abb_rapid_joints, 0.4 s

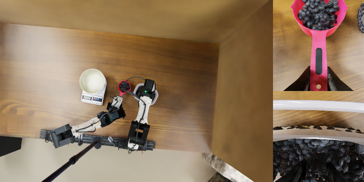R joints -9 110 70 -49 1 14, 337 -301 26, 3 -1 -100, -37 -93 0, 25. L joints -62 117 69 -12 -29 -38, 286 -124 39, 64 -17 -75, -28 -96 -2, 20. Camera 271 -250 1342, 7 1 -100, 10 -99 0
T_ROB_R: MoveAbsJ [-8.5,109.6,69.6,-48.9,0.5,13.6], vmax, fine, tool0;
T_ROB_R: g_MoveTo 25.0;
T_ROB_L: MoveAbsJ [-62.3,116.7,69.2,-11.8,-29.4,-38.1], vmax, fine, tool0;
T_ROB_L: g_MoveTo 20.0;

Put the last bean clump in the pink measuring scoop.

T_ROB_R: MoveAbsJ [-7.5,110.6,71.3,-49.1,0.9,13.2], vmax, fine, tool0;
T_ROB_R: g_MoveTo 26.1;
T_ROB_L: g_MoveTo 0.0;
